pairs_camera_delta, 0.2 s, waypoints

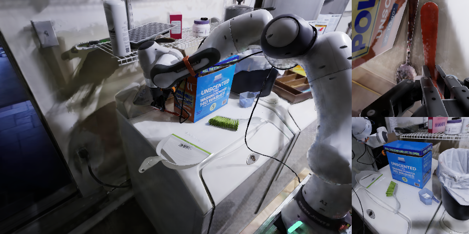R -68 -44 962, 14 67 73, -45 70 -56, 14. Camera 570, 1 -81 -58

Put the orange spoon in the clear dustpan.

position x=+2 y=-7 z=-14 rotation rx=-1.2 ry=+0.5 rz=-0.6 grip=-14
